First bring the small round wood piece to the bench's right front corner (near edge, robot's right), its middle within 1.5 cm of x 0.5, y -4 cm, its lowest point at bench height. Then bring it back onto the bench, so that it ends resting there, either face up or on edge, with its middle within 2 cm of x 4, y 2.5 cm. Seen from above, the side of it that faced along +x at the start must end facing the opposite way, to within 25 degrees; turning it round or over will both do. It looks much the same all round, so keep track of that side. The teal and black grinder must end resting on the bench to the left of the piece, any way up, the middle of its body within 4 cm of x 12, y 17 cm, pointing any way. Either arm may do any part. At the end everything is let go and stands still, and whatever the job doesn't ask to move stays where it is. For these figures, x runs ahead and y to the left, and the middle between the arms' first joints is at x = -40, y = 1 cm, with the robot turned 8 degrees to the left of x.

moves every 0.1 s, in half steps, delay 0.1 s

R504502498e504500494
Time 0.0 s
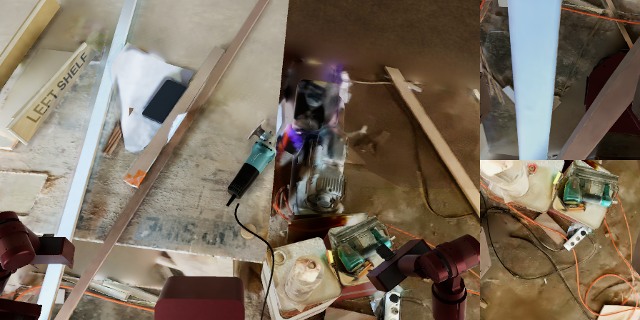C562 R599776319500596528580483557074e631764272 L389776319500600498600500502074e360757286

R514514486496496502500e519502473 L499504498
R528520478497492503500e539502447 L499504498
R542524470498490505500e555496424
R556522462500490504500e570486402
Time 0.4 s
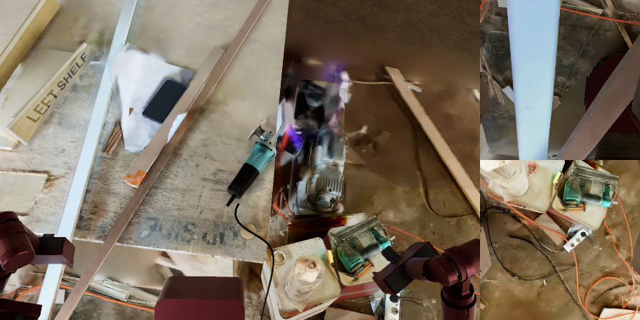C562 R604777317497596529579485559074e637763265 L389776319500600498600500502074e360757286

R564516455500488504500e581470387
R566502450502484504500e586450377
R565486448503480503500e586424372
R558466451507478501500e585396375
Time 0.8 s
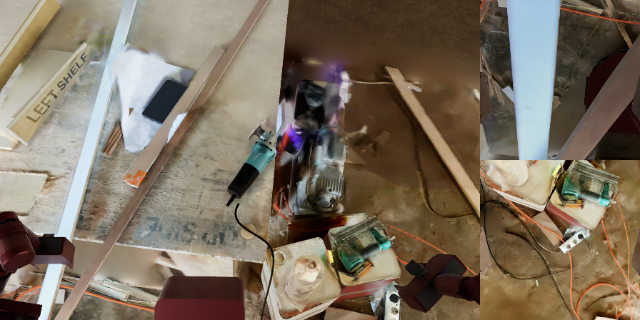C562 R617778310490594532573485566074e653754243 L389776319500600498600500502074e360757286

R541446457509474501500e578370389
R520432468508470499500e567348415
R495420483506466500500e555332445
R466414496507462501500e540324475
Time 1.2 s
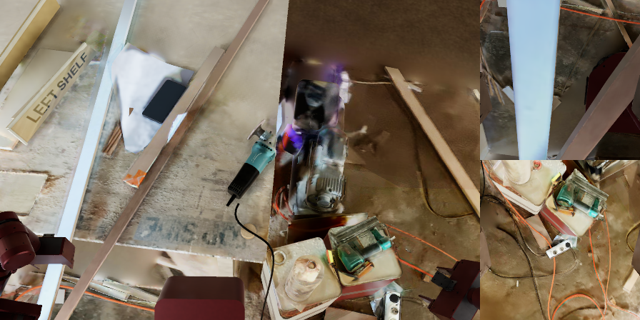C562 R623764304483591538558479578074e668727223 L389776319500600498600500502074e360757286

R438416508508460503500e523326504
R410426513504458505500e510332535
R392434516501460508500e496350560
R380450512498462512500e485374575
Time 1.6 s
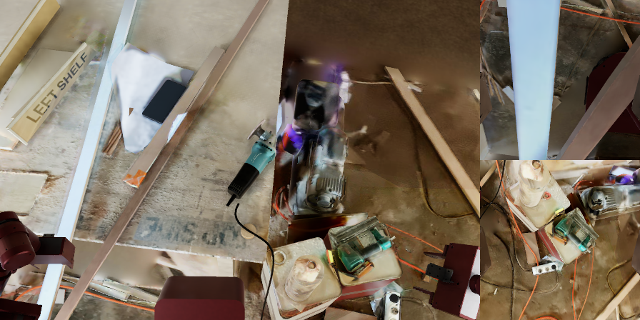C562 R608745307469587537533473590074e673692224 L389776319500600498600500502074e360757286

R378464508496464512500e477398583
R386474505494470513500e475420581
R403484501494478513500e475444571
R428492497494484511500e481464553
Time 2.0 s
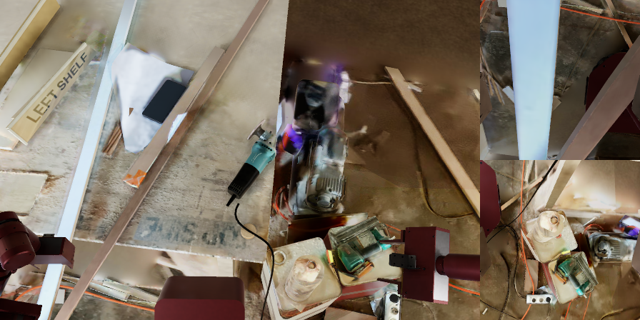C562 R583736310453584528513476596074e669672240 L389776319500600498600500502074e360757286

R459498495494490507500e488480533
R485504495e495494515
R498506496
R502506495
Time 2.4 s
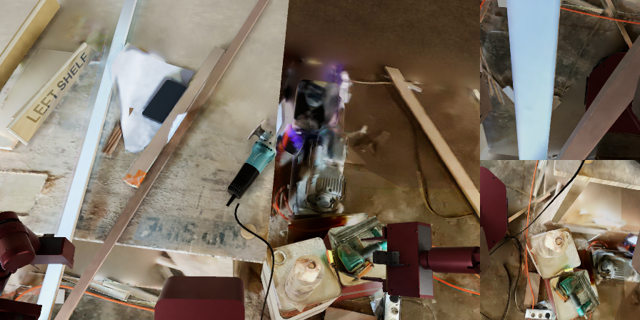C562 R575734310447582523508477597074e666668246 L389776319500600498600500502074e360757286

R502506495
R502506495
R502506495
R501504497
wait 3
R504502505502498495500e497494508
R512508525507492484500e488484529
R519514553510482472500e473474561
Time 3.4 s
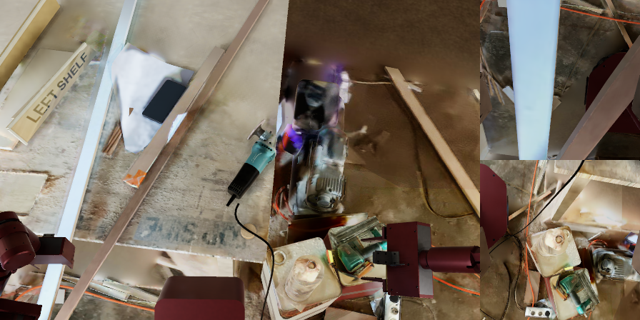C562 R576735311450583523506476597074e665667249 L389776319500600498600500502074e360757286

R518516577512474461500e456470593
R508518598515468453500e439474622
R487522616516460450500e420488643
R456528626515456451500e398512658
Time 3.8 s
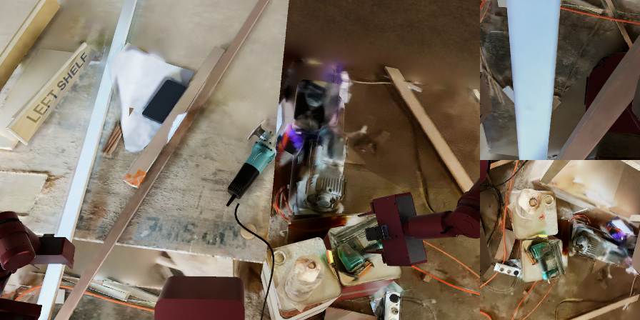C562 R579738330472593525478468592074e655663269 L389776319500600498600500502074e360757286

R421538625512456456500e381540663
R387550611509456464500e364572654
R362562586504460472500e353600637
R345576554496468480500e342620612
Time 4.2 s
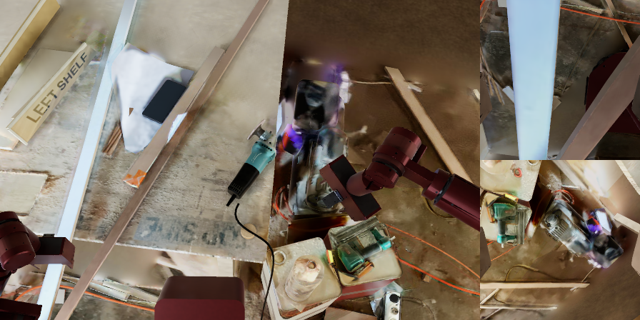C562 R561746355492596528441473576074e629672300 L389776319500600498600500502074e360757286

R342588519488474487500e339632583
R350594486482480492500e347634549
R367594459476486495500e358624523
R387586440472488496500e373608502
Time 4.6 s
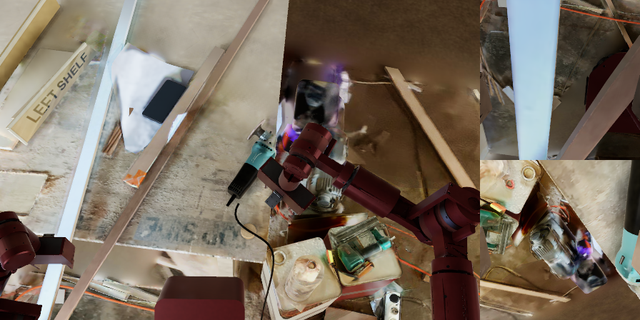C562 R530764358497598519427485566074e598698316 L389776319500600498600500502074e360757286

R411572435473492498500e397588490
R437554441478494498500e425564485
R463530463487496499500e454536488
R485512484e483512494
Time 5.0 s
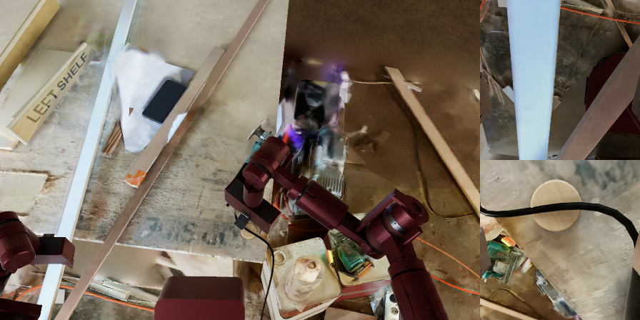C562 R514777346498600502423497563074e578714315 L389776319500600498600500502074e360757286

R498502496
hold
hold
hold
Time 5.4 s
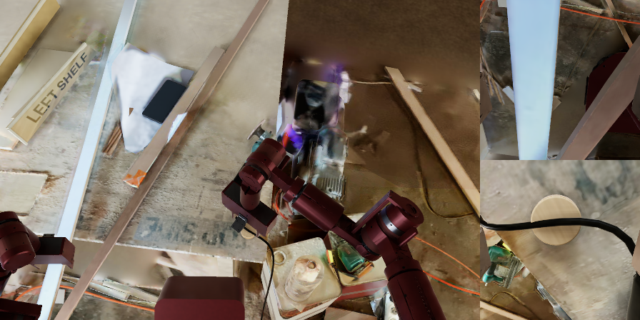C562 R513778345498600500422498563074e577716315 L389776319500600498600500502074e360757286

hold
R500512500
R502524499
R502528499
R502526499500500500493
R504528498500500500493
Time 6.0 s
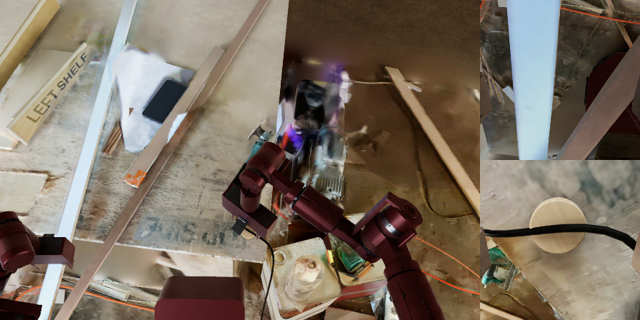C562 R513782345498600500422499563072e577718315 L389776319500600498600500502074e360757286

R504528500
R503526501
R502522499
R502520499
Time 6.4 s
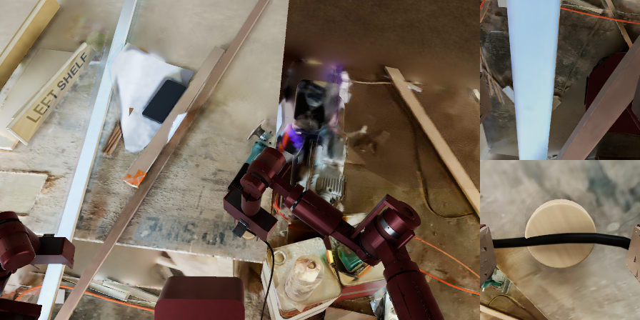C562 R513787345498600500422499563068e578721314 L389776319500600498600500502074e360757286

R500518500
R500516500
R500512500
R500510500500500500495
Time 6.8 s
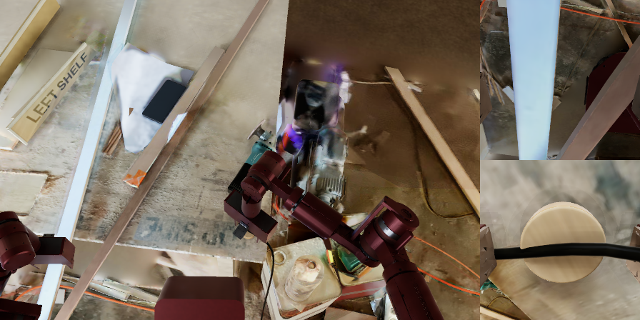C562 R514791345498600500423499563068e578723313 L389776319500600498600500502074e360757286

R500512500500500500495
R500508500
R500502500500500500460
R500500500500500500460
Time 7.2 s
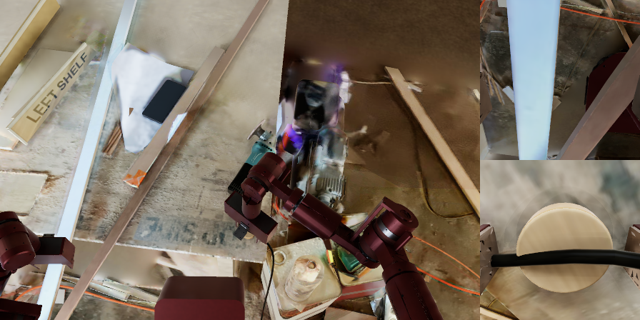C562 R514793345498600500423499563053e578723313 L389776319500600498600500502074e360757286

R501500502500500500460
R500500500500500500460
R500500500500500500460
R500490500
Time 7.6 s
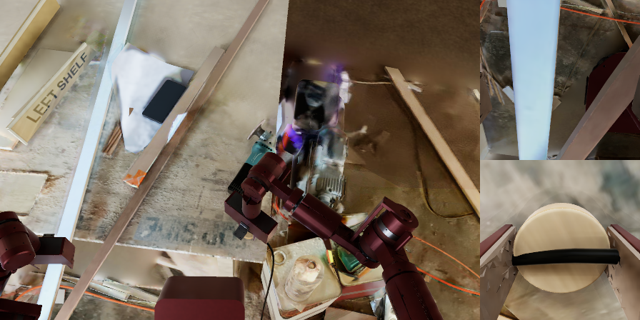C562 R514793345498600500423499563042e578723313 L389776319500600498600500502074e360757286

R500478500
R500474500
R500474500
R500484500
R500496500
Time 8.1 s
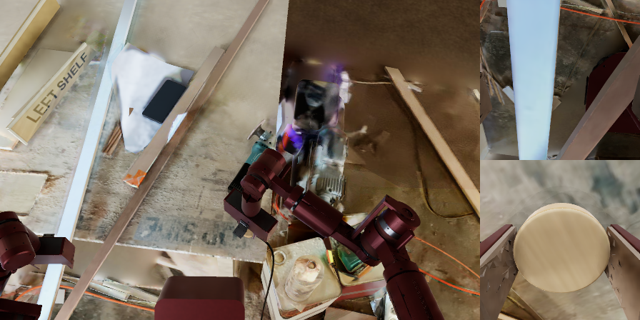C562 R514788345498600500422499563042e578721314 L389776319500600498600500502074e360757286

hold
hold
R502500499500508500490
R503500497500516500490
R505502491500526500490
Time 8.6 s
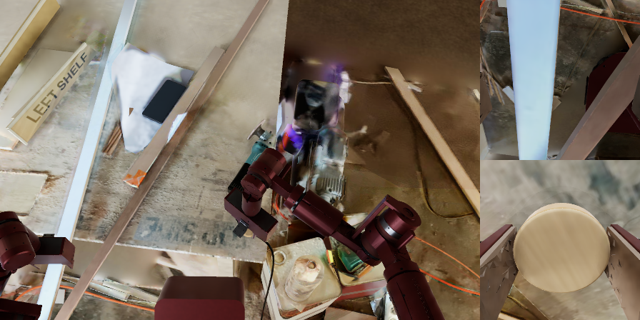C562 R514788345498600500425498566042e578721314 L389776319500600498600500502074e360757286

R506504489499534498490
R506504489499536498490
R506502489500536500490
R508502488500536500490
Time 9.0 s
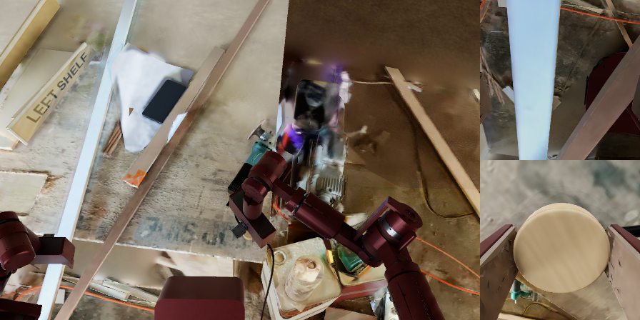C562 R515788343499600500444499583042e579723314 L389776319500600498600500502074e360757286

R508502488500536500490
R506504489500534500490
R506504489500534500490
R506502489500536500490
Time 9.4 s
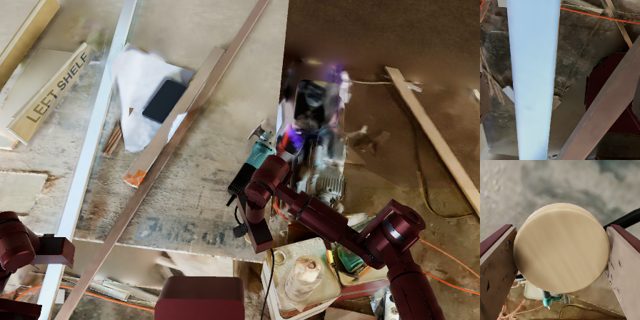C562 R516788340499600501469499595042e582726313 L389776319500600498600500502074e360757286

R506502489500536500490
R506504487500536500490
R508504488500536500490
R508502488500536500490
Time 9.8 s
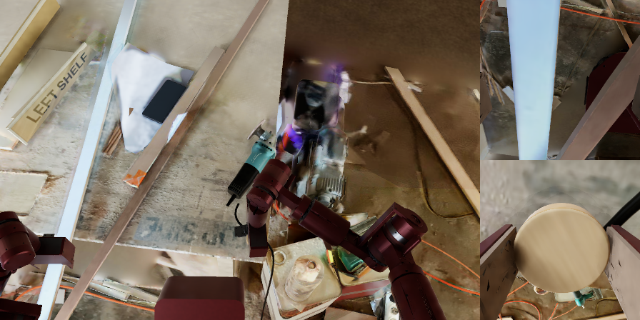C562 R517789338499600501497499600042e583728312 L389776319500600498600500502074e360757286

R506502489500534500490
R503502492500518500490
R504502494500518500490
R504502494500526500490
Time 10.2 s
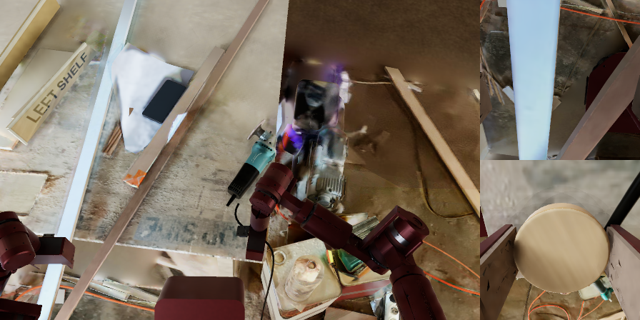C562 R518789336499600501518499598042e585731311 L389776319500600498600500502074e360757286

R503502492500522500490
R503502492500522500490
R504502494500524500490
R504502494500522500490
